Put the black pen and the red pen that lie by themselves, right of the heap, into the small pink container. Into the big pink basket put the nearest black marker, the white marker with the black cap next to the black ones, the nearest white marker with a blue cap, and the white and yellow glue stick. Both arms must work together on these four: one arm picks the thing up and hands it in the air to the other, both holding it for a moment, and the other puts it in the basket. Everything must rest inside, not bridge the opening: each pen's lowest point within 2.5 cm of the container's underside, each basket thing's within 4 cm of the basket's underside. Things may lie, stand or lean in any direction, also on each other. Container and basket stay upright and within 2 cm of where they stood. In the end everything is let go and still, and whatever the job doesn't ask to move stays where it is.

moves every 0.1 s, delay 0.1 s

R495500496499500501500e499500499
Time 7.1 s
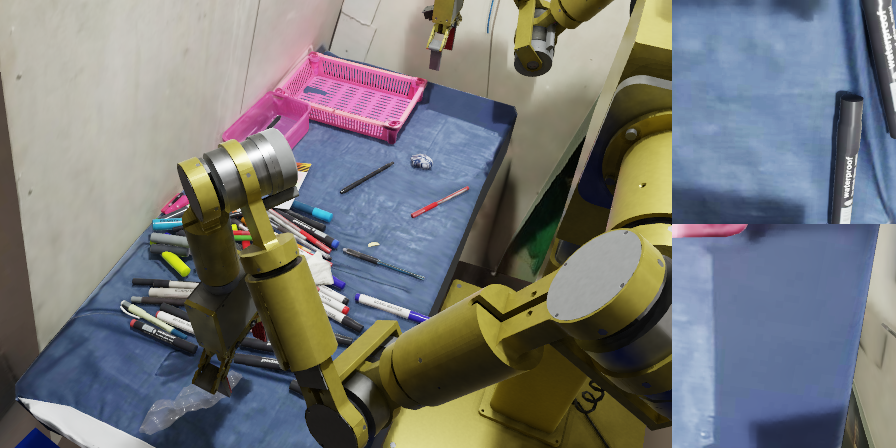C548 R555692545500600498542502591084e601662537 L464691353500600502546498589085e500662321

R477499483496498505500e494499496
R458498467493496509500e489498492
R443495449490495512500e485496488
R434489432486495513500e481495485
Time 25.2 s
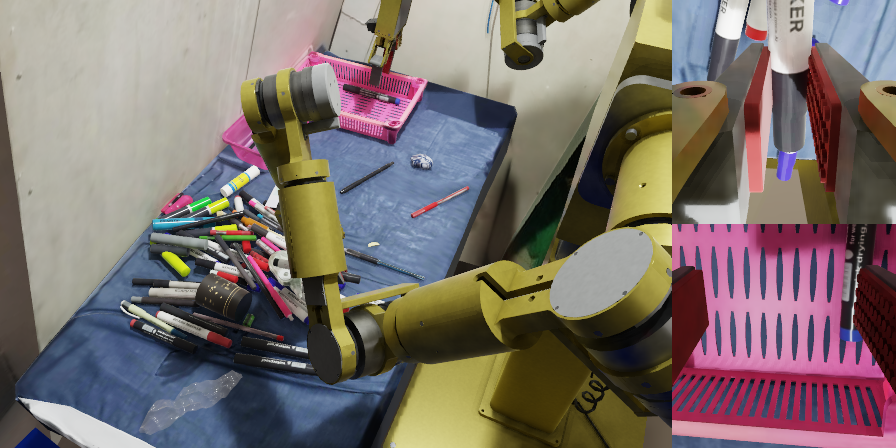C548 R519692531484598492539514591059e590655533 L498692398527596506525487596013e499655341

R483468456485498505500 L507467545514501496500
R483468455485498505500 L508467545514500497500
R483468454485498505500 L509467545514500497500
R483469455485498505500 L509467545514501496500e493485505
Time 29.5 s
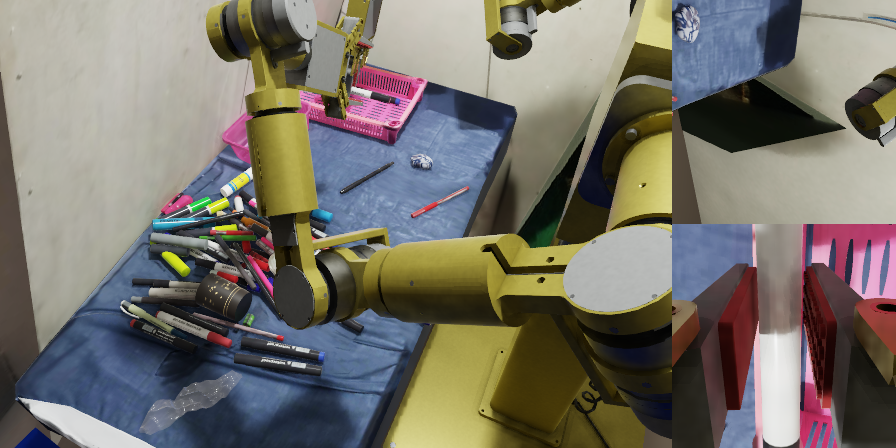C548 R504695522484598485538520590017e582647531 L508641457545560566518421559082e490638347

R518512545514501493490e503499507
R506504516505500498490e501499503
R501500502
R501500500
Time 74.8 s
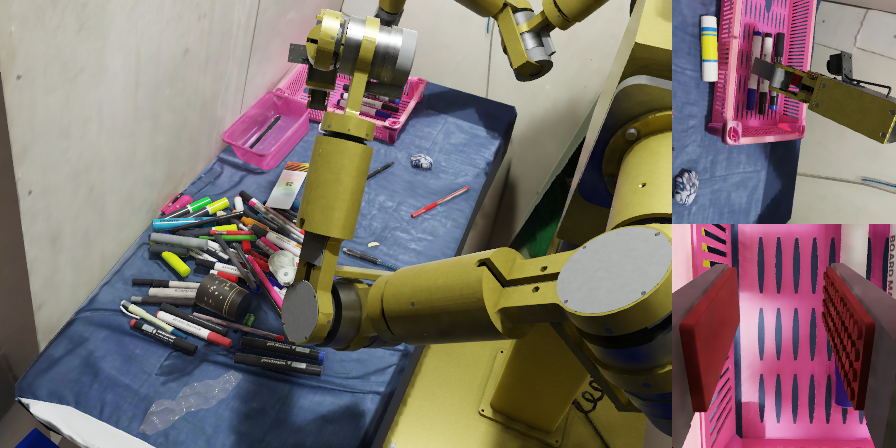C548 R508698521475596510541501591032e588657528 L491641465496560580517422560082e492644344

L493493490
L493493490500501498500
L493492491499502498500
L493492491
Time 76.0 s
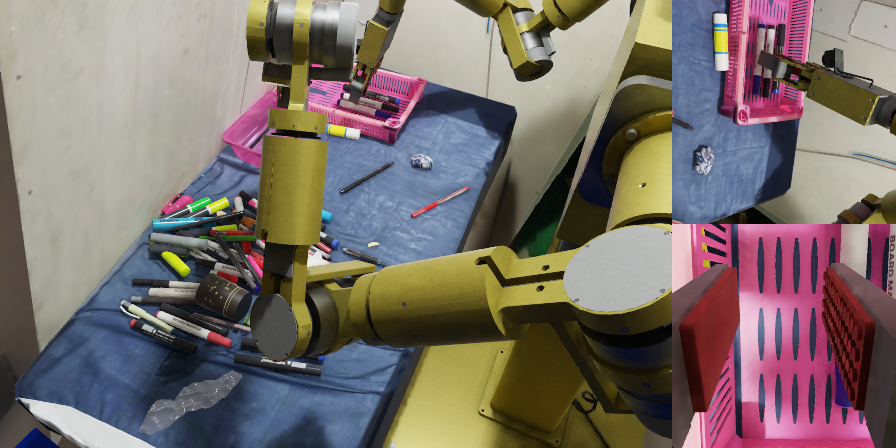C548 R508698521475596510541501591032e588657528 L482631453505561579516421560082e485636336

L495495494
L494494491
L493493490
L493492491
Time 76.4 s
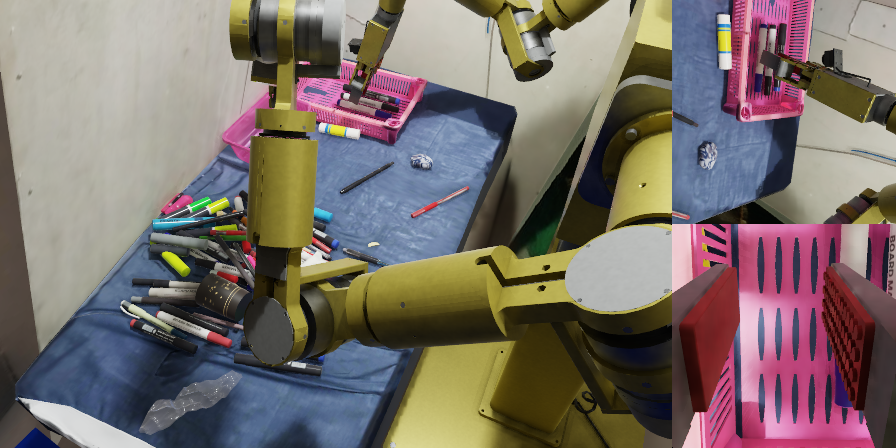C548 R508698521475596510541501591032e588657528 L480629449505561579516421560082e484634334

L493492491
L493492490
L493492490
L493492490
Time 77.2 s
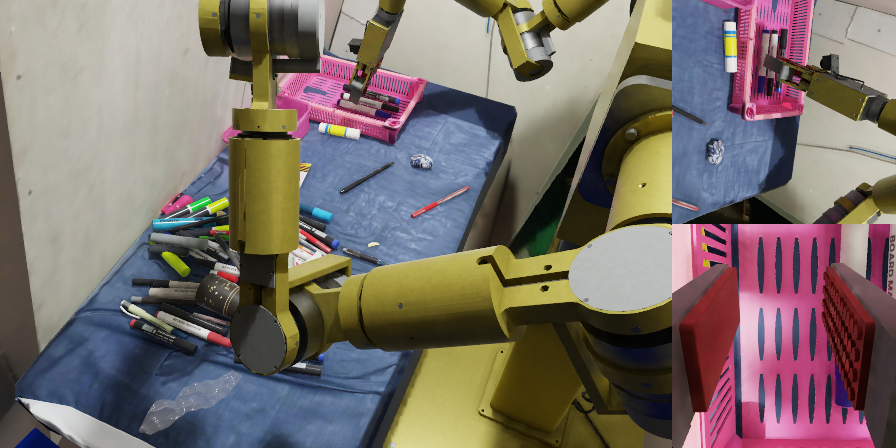C548 R508698521475596510541501591032e588657528 L475623442505561579516421560082e482630329

L494494492
L495494493
L496495494
L496495494e500499503
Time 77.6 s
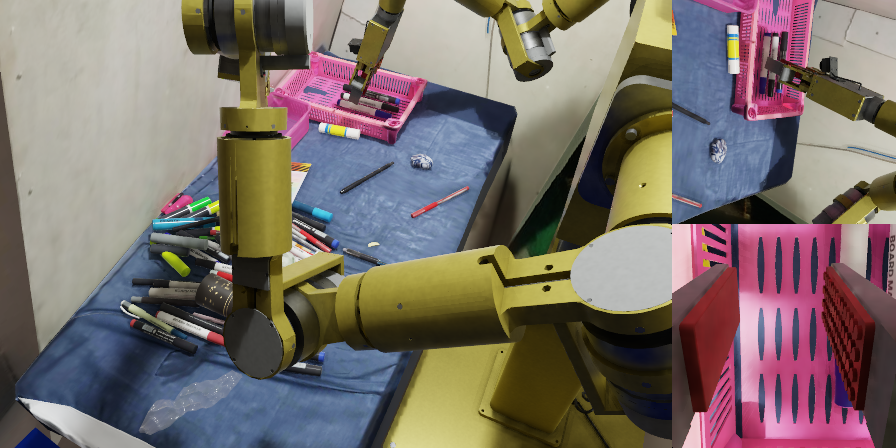C548 R508698521475596510541501591032e588657528 L473620438505561579516421560082e481629328

L496496495e501500504
L497496496
L497497496
L498497497
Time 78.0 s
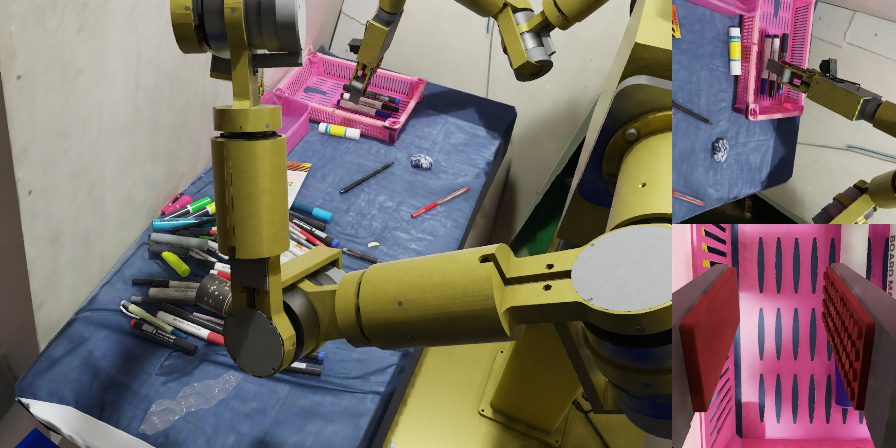C548 R508698521475596510541501591032e588657528 L471619436505561579516421560082e481628328

L498497497
L498498497
L498498497
L498498497
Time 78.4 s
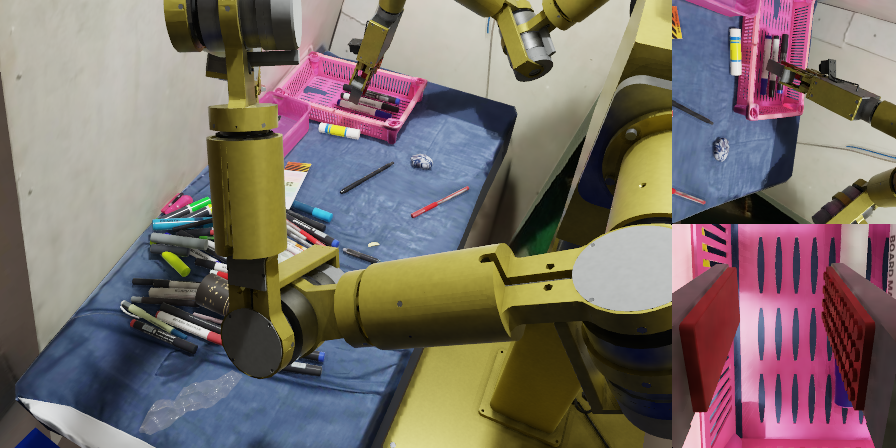C548 R508698521475596510541501591032e588657528 L471618435505561579516421560082e480627327

L498498498e501501505
L498498498e502501506
L499498499
L499499498
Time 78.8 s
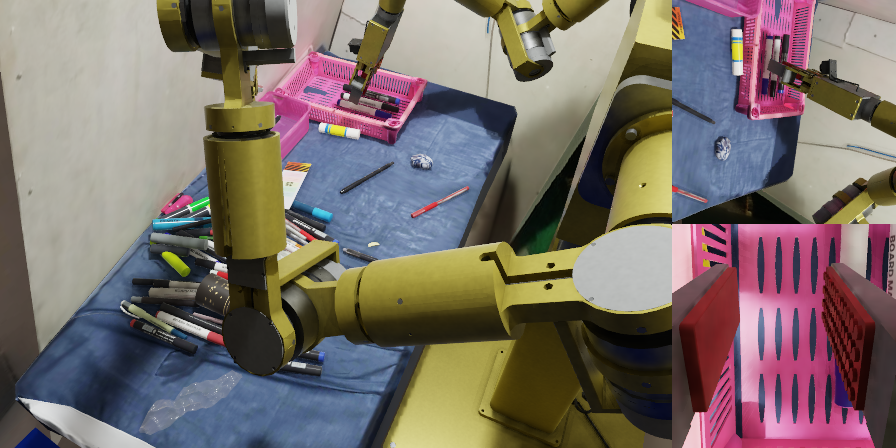C548 R508698521475596510541501591032e588657528 L470617434505561579516421560082e481627328

L499499498
L499498499
L499498499
L499499498
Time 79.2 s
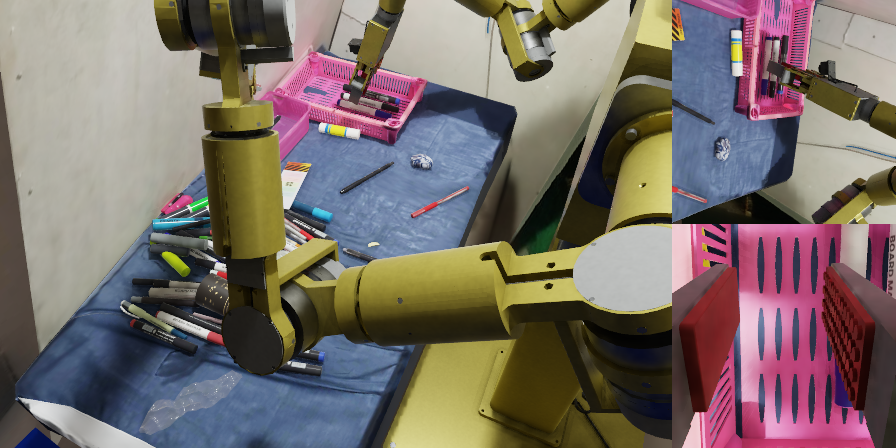C548 R508698521475596510541501591032e588657528 L469616433505561579516421560082e481627328

L499499498
L499499498
L498499498e502501505
L498499498e502501506
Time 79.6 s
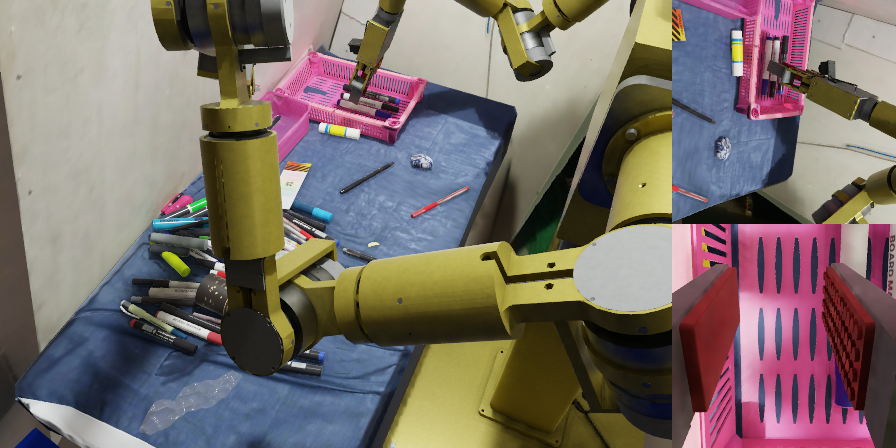C548 R508698521475596510541501591032e588657528 L469616432505561579516421560082e480627328

L500498500
hold
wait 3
R497501495501499499500e496497498
R490503482503498497500e486490492
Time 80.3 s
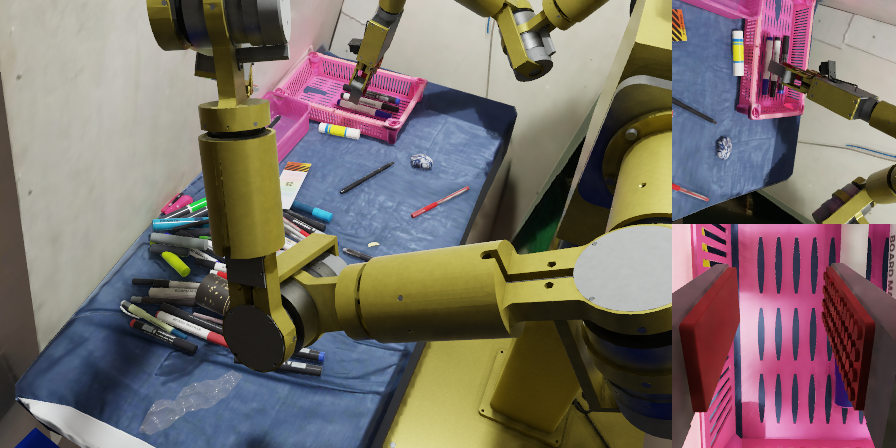C548 R508698521476597511541500591032e587656527 L469616432505561579516421560082e481627329

R482504468506496496500e475480485
R477502462510495495500e468472479
R476499466514495495500e465465474
R476495475517496498500e468463472
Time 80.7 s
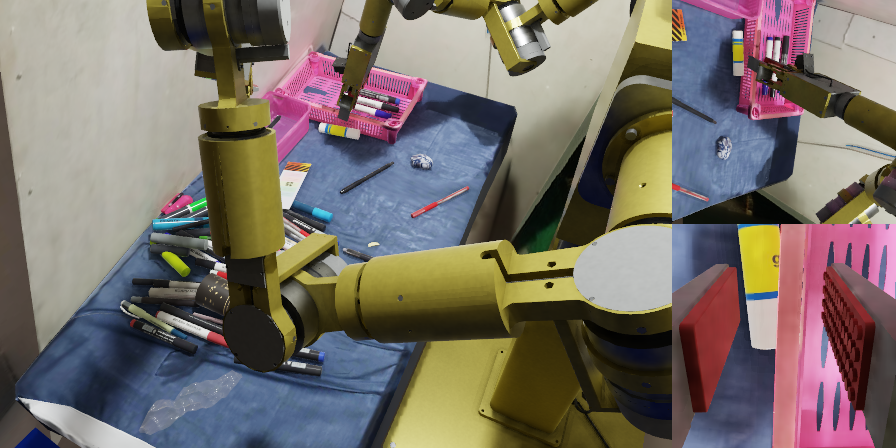C548 R500700509482596522536486592032e577648521 L469616432505561579516421560082e481627329

R478491486518498500500e474465473
R482487494515500501500e480470477
R489489498509500501500e489481486
R495495499504500501500e496493495
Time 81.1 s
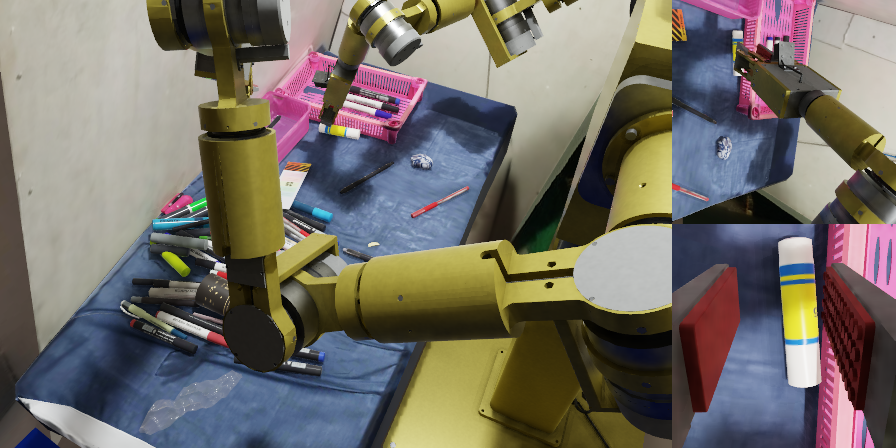C548 R492696503482589542534465588032e567635511 L469616432505561579516421560082e481627329

R499499500
hold
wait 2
R499505502
R499510503
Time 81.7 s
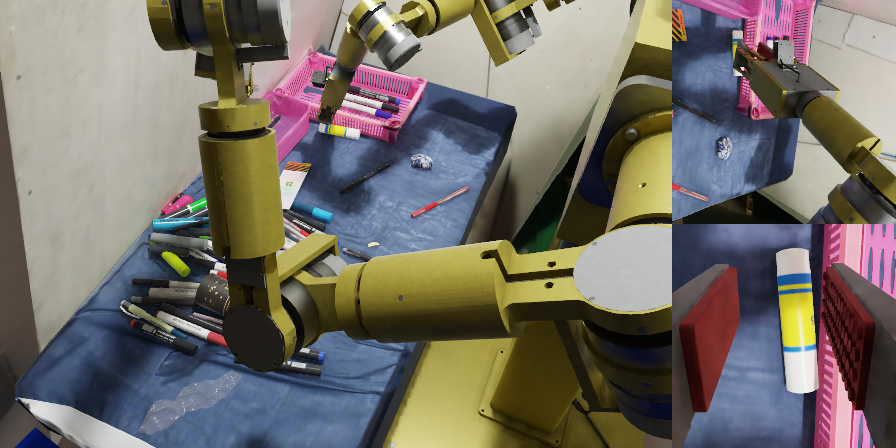C548 R491696503481588544534464587032e566634509 L469616432505561579516421560082e481627329

R500511504
R500511505e507519493
R499510505e507520490
R500511502
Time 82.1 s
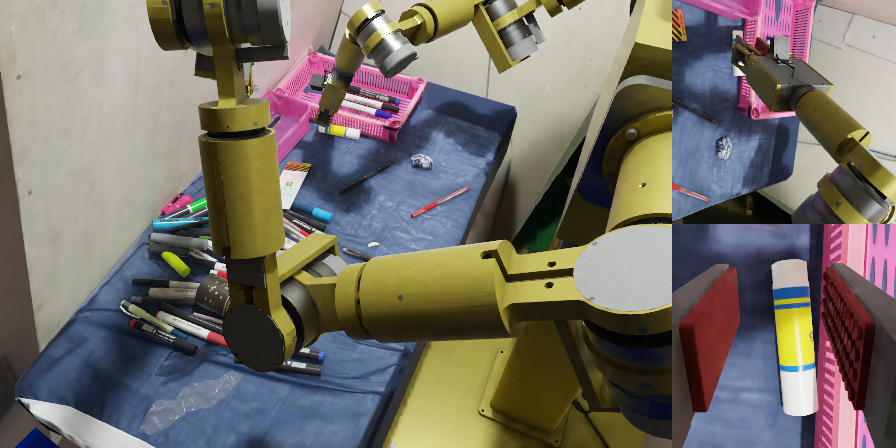C548 R490700505480587545534463587032e568638509 L469616432505561579516421560082e481627329

R500507502499499499500
R499506503
R499507504e504510493
R499506503e505512491
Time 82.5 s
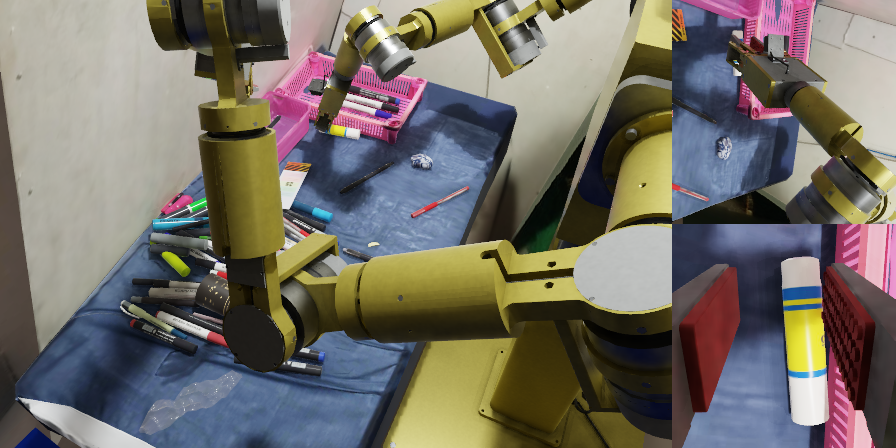C548 R490703506480588544533464587032e569640508 L469616432505561579516421560082e481627329

R500505500
R500504501
R500505502
R499505503
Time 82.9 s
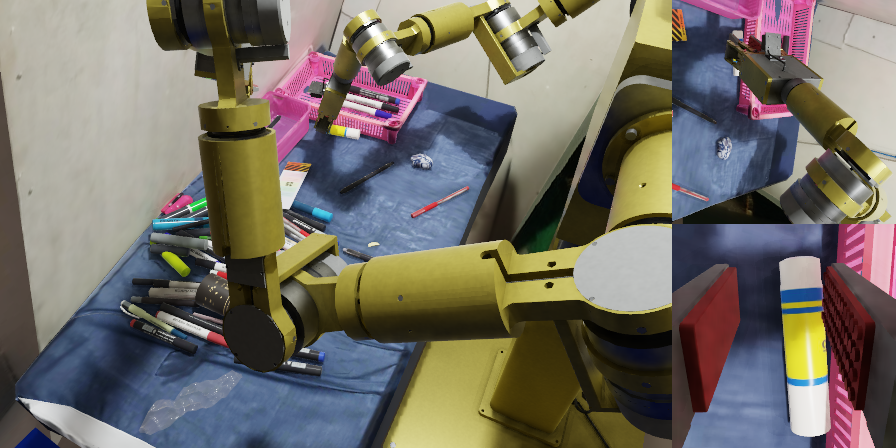C548 R490705507481588543533464587032e570643506 L469616432505561579516421560082e481627329

R499504502
R500503502
R500503502e502506495
R500503502e503506495
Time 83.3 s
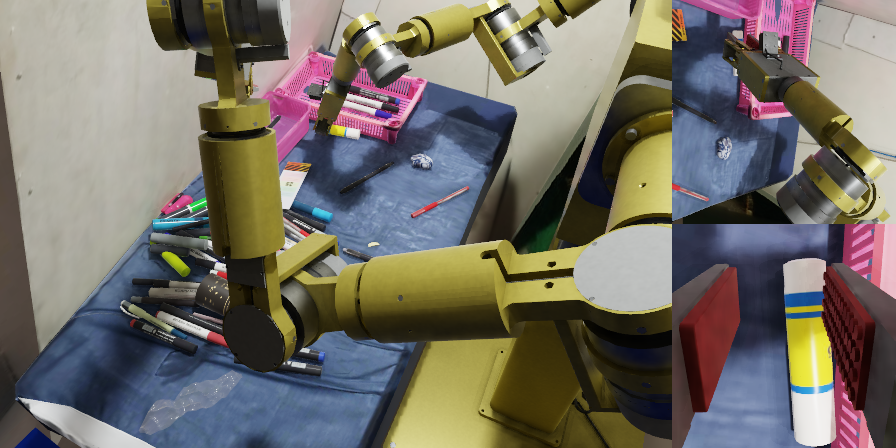C548 R489706508481588544533464587032e570644506 L469616432505561579516421560082e481627329

R500504500
R499503501
R500502501
R500502501
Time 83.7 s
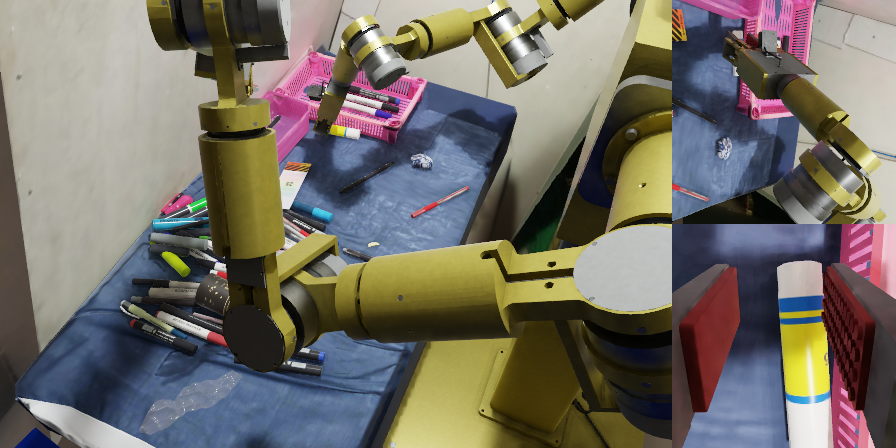C548 R489708509481588544533464587032e571645505 L469616432505561579516421560082e481627329

R500502501
R500502501
R499502501
R499502501
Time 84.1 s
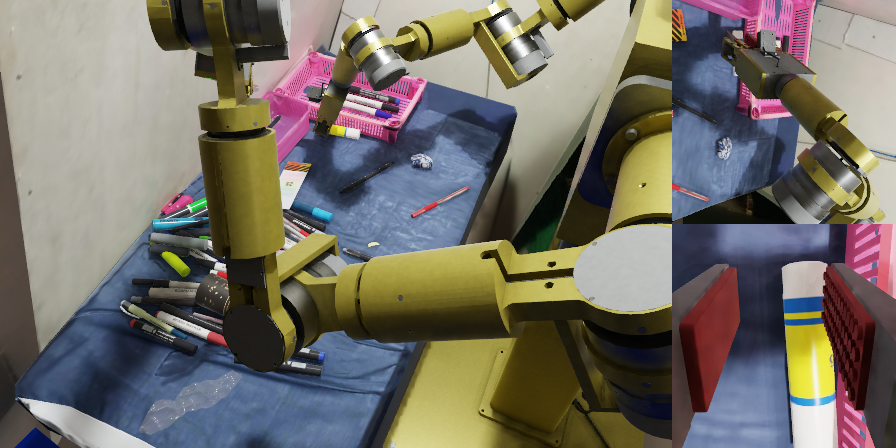C548 R489708508481588543533464587032e571645505 L469616432505561579516421560082e481627329

R500502501
R500502501
hold
R500501501
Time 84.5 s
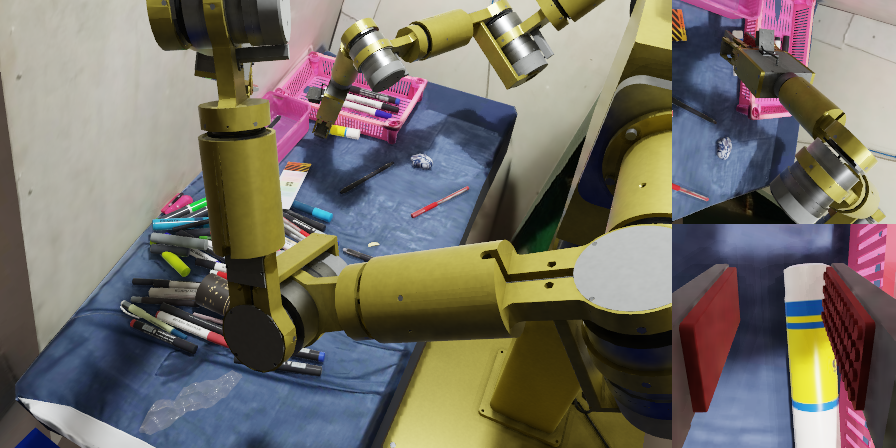C548 R489709509481588543533464587032e571646505 L469616432505561579516421560082e481627329

R500502501
R500502501
hold
hold
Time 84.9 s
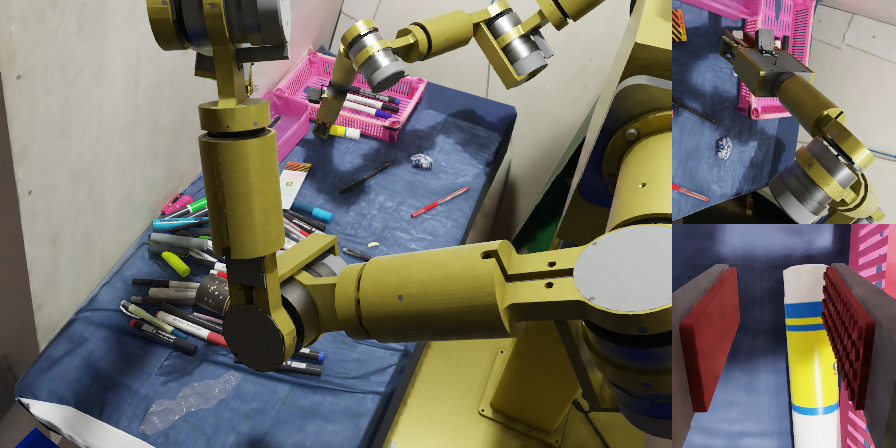C548 R489710509481588543533464587032e571646506 L469616432505561579516421560082e481627329

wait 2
R500501501
R500501502
R500501503
R500502503
R500502503
R500502502
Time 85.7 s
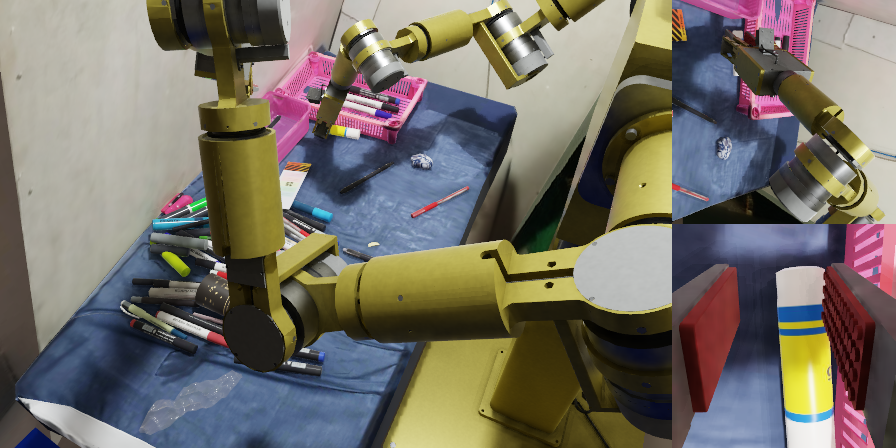C548 R489711510481588543533464587032e572646506 L469616432505561579516421560082e481627329

R500502501
hold
R500502501
R500502501
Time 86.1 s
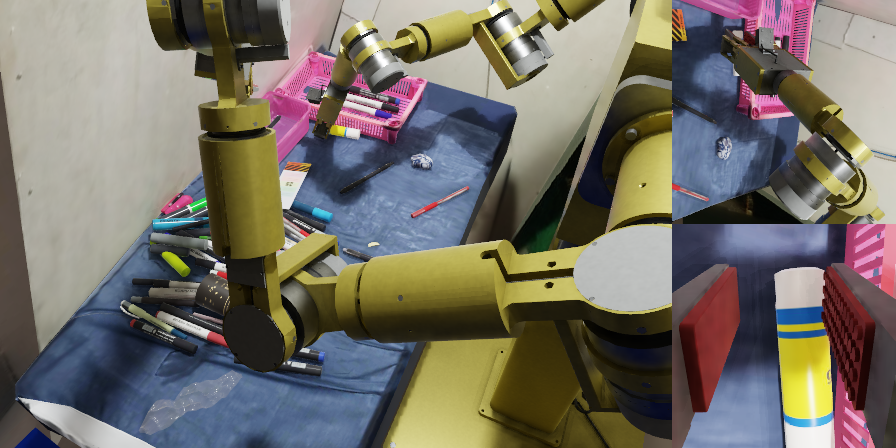C548 R488711511481588543533464587032e572646506 L469616432505561579516421560082e481627329

hold
hold
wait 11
R499500498
R499500496
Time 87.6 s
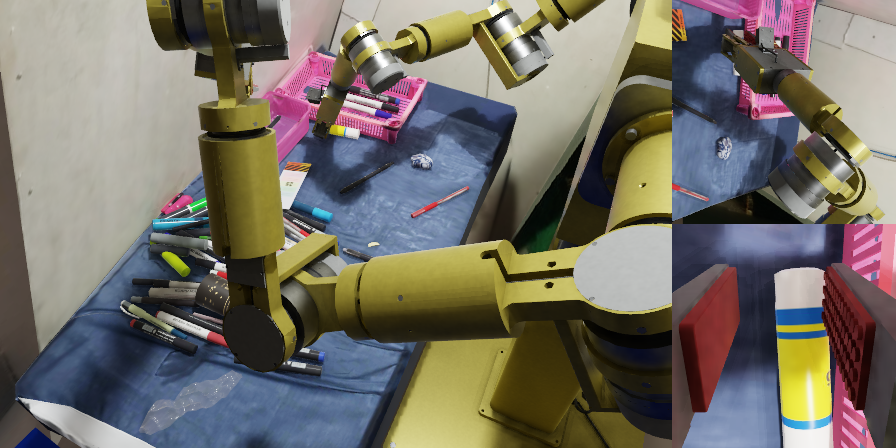C548 R488711511480588544533464587032e572646506 L469616432505561579516421560082e481627329

R499500494
R498499494
R498500494
R498501493
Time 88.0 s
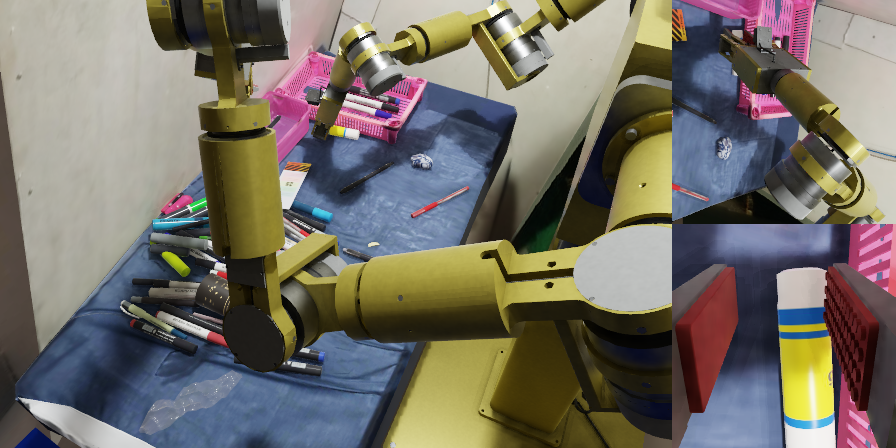C548 R488711510481588544533464587033e571646505 L469616432505561579516421560082e481627329

R499500496
R499500496
R499501496
R499501495
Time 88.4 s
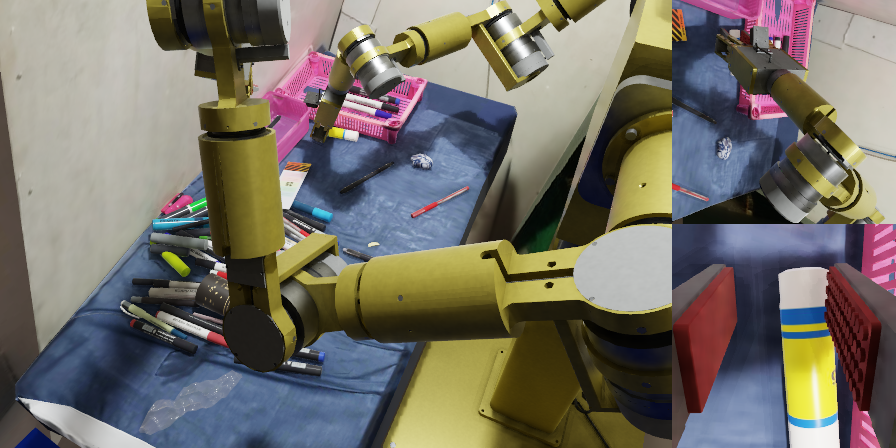C548 R487711508481588544533463587034e571645504 L469616432505561579516421560082e481627329

R499500497
R499500497
R499501496
R499501496
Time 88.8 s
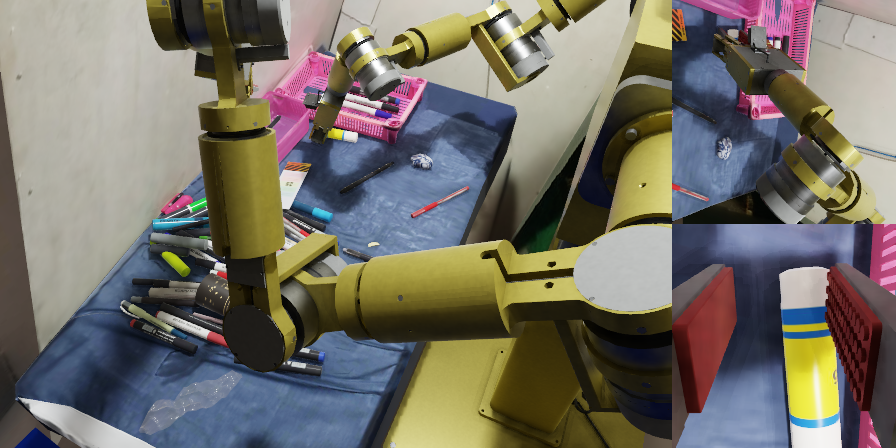C548 R487711507481588544533463587034e570645503 L469616432505561579516421560082e481627329

R499500497
R500500497
R500501497
R499501497
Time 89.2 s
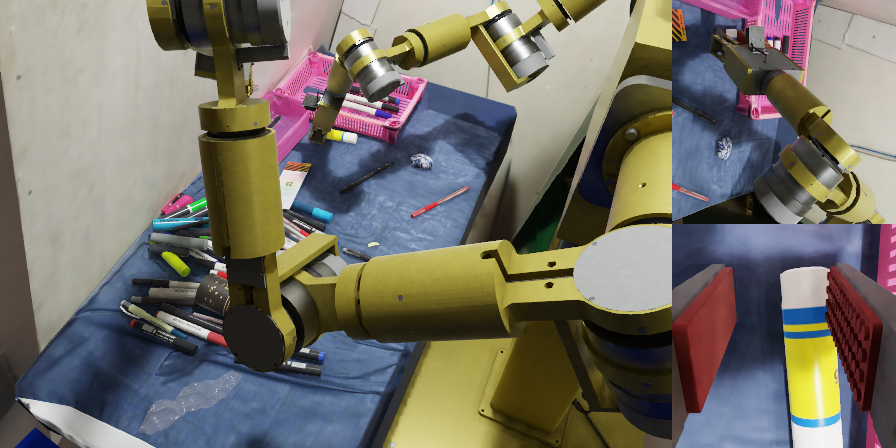C548 R487711506481588544533463587034e570644502 L469616432505561579516421560082e481627329

R499501497
R500501497
R500500497
R500500497
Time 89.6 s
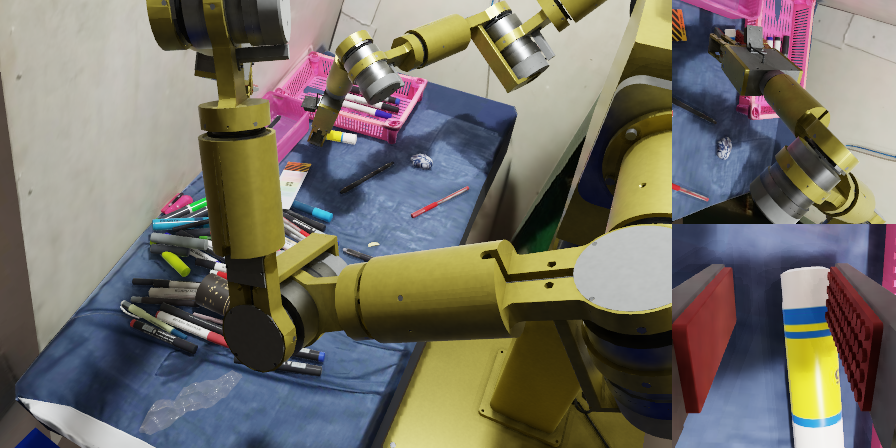C548 R486711505480587544533463587035e570644501 L469616432505561579516421560082e481627329

R499501498
R499501498
R500500497
R500500496
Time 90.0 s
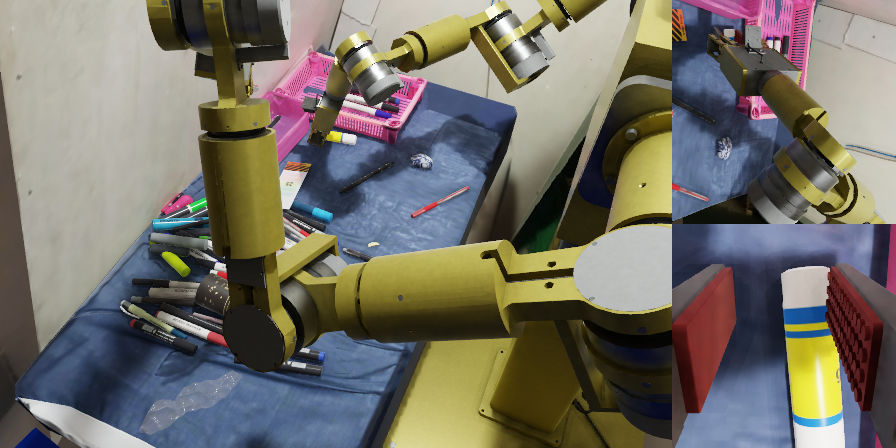C548 R486712505481587545533463587035e570644500 L469616432505561579516421560082e481627329

R499500497
hold
hold
hold
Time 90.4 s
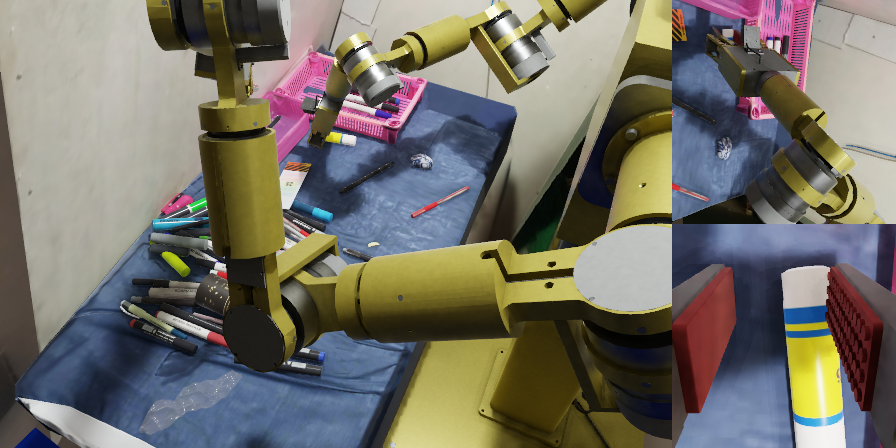C548 R486712504481587544533463587035e570643500 L469616432505561579516421560082e481627329

hold
R500500500
hold
R500499500
R500498500
R500498500
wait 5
R502495500499499499500
R504491500497498499500
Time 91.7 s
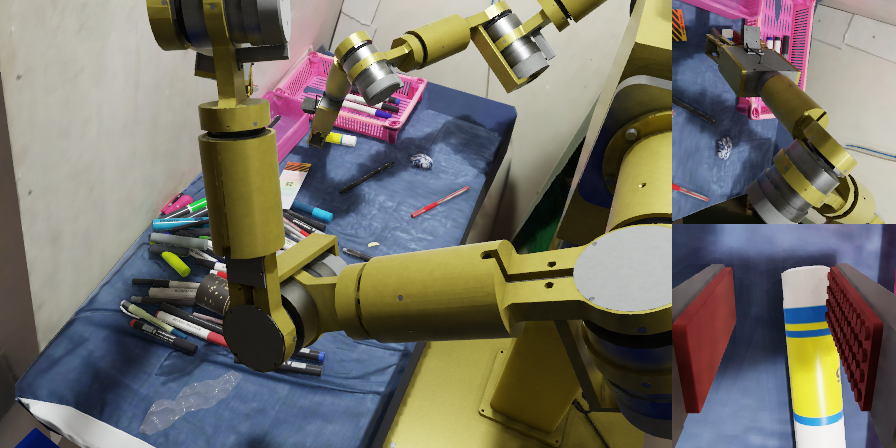C548 R486711503481588543532464587035e570643500 L469615432505561579516421560082e481627329

R505493501495498499500
R507496502495498498500
R507497502495497498500
R505498501496498499500
